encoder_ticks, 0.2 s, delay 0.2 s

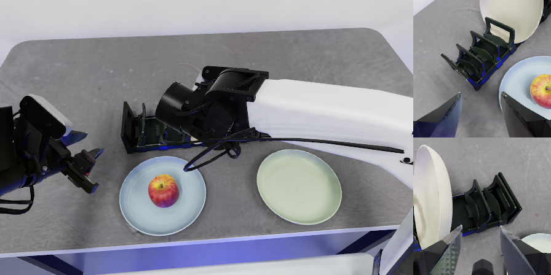R joints 59 102 89 -64 52 67, 320 -64 193, 72 -31 -62, -32 -94 9, 38. L joints -9 45 43 -36 15 32, 259 209 204, 69 -37 -62, -64 -72 -27, 39. Camera -41 25 607, 59 -5 -80, -8 -100 0
2717,3207,3056,1325,2639,2814,38,1943,2559,2541,1637,2215,2417,39

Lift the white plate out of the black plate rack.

2735,3339,3177,1262,2734,2841,39,1943,2559,2541,1637,2215,2417,40
